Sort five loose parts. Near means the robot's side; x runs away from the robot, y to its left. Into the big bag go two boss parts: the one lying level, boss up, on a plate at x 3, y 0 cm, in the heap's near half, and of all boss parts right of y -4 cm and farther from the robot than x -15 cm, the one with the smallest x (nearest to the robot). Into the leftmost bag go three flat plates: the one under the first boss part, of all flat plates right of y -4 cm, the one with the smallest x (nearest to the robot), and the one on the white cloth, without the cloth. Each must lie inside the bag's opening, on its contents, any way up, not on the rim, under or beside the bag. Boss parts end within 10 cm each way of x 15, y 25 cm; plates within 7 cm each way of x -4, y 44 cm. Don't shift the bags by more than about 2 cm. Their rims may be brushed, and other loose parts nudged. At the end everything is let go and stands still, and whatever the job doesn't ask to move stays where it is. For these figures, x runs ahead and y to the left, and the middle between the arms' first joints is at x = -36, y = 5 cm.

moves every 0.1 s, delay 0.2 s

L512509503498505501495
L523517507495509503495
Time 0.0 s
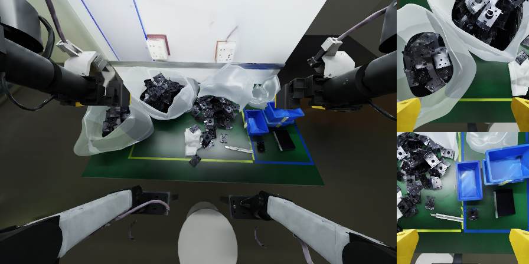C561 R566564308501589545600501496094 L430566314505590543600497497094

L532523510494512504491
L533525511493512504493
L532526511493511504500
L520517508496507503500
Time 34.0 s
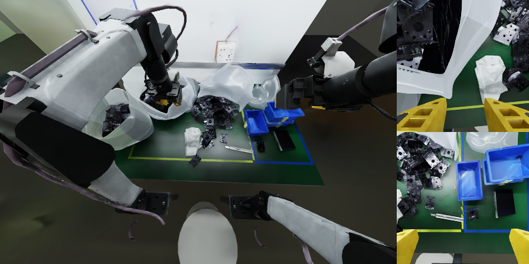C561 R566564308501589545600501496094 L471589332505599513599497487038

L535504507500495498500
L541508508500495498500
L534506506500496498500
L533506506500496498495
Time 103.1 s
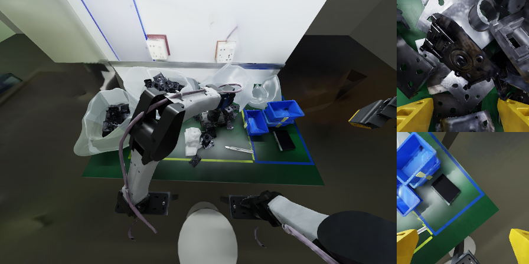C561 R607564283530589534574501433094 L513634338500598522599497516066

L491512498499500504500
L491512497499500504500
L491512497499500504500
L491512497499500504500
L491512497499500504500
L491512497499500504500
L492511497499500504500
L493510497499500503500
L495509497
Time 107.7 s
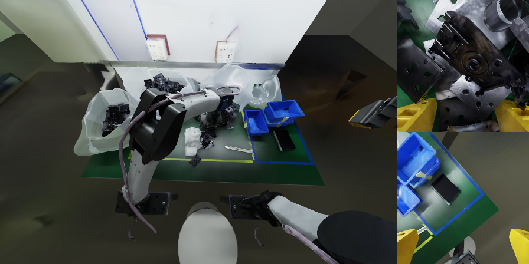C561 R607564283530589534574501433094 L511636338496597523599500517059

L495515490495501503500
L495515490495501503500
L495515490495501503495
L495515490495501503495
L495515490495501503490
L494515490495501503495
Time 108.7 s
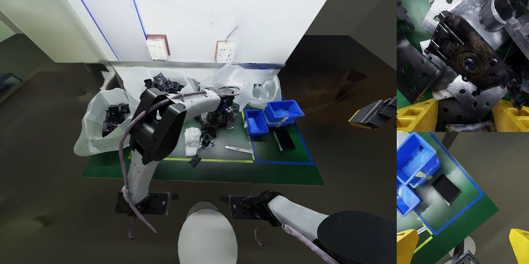C561 R607564283530589534574501433094 L511636338497597523599499516053

L495514491495501503505
L495514491495501503500
L495514491495501503500
L495514491495501503500
L495514491495501503500
L495514491495501503500
L495514491495501503500
L495514491495501503500
L495514491495501503500
L495514491495501503500
L495514491495501503500
L495514491495501503500
L489502496499500500500
L484490502502498498500
L476490498
L470490497
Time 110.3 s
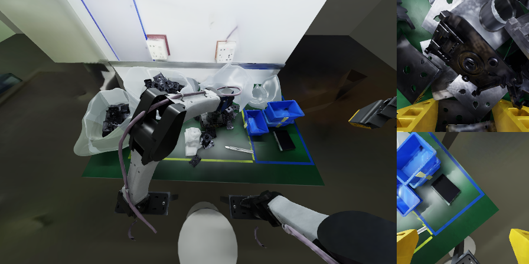C561 R607564283530589534574501433094 L511636338498597524599498516053

L464489497
L464486498
L480472502502501499500
L493458505504502498500
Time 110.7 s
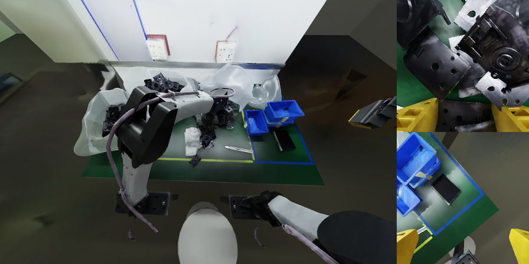C561 R607564283530589534574501433094 L505636336498597523598498517053

L499441506505502497500
L501425509507502495500
L506429516511501492500
L505423517513501491500
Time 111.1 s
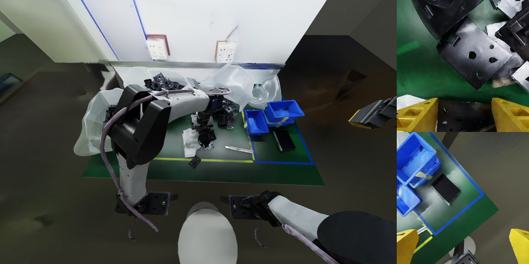C561 R607564283530589534574501433094 L499633333492598516598505517053

L499420512511500493500
L496422511510500493500
L497424513512500492500
L498435512512500492500
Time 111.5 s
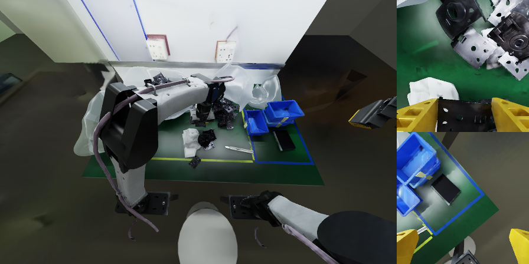C561 R607564283530589534574501433094 L498623332492598516599505516053

L500444511511500493500
L501458509509500494500
L500467509508500495500
L499472508507500495500
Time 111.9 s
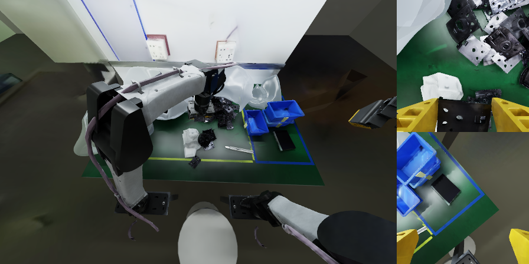C561 R607564283530589534574501433094 L497612333494598519599503516053

L499475507506500496500
L498478506506500496500
L499481505505500497500
L498484505505500497500
L498485505504500497500
L498484504504500497500
L498483505505500497500
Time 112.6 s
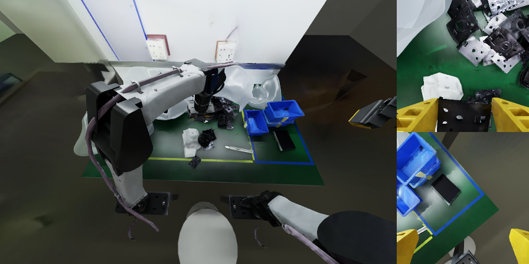C561 R607564283530589534574501433094 L497612333494598519599503516053

L498483505505500497500
L498482505505500497500
L498481505505500497500
L498481505505500497500
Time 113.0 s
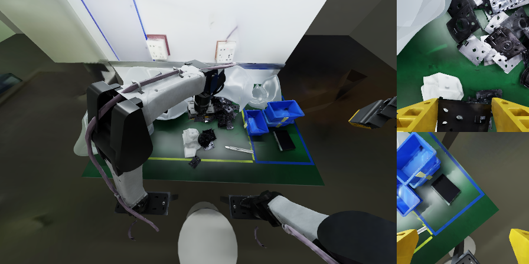C561 R607564283530589534574501433094 L497612333494598518599503516053

L499481505505500497500
L499481505505500497500
L498481505505500497500
L499481505505500497500
L499481505505500497500
L498481505505500497500
L498481505505500497500
L490459505508500495500
L482438504510499493500
L466422500511499493500
L475427503512500492500
L472425502513501492500
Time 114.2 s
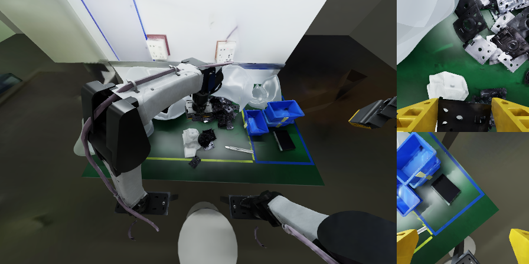C561 R607564283530589534574501433094 L493609332493598517599505517053

L462431498510501493500
L448431495509501494500
L463439500511501493500
L469448501512502494500
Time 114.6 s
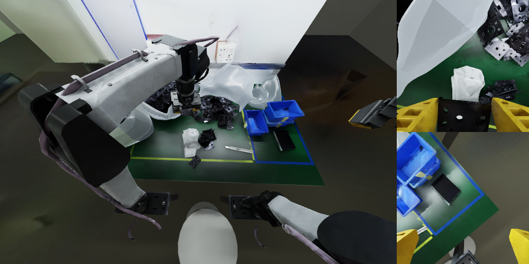C561 R607564283530589534574501433094 L480596331493598518598503519053

L470457499510503495500
L461460497508502496500
L468463496508502497500
L469468495508503497500
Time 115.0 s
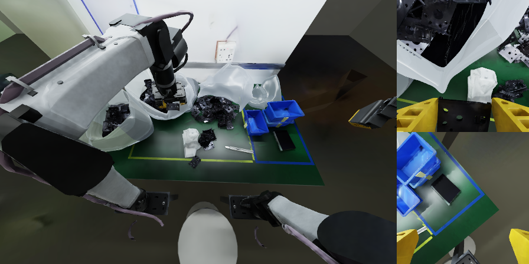C561 R607564283530589534574501433094 L468588331495598520598501520053

L465473496507503498500
L457476495506502498500
L467477495506503498500
L468478494506504498500
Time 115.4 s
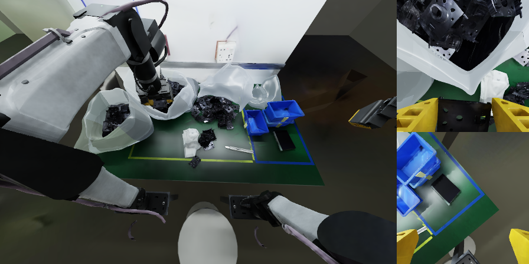C561 R607564283530589534574501433094 L456585332495598520598500521053

L466479494506504498500
L459480495506503499500
L469479495507503499500
L471479496507504499500
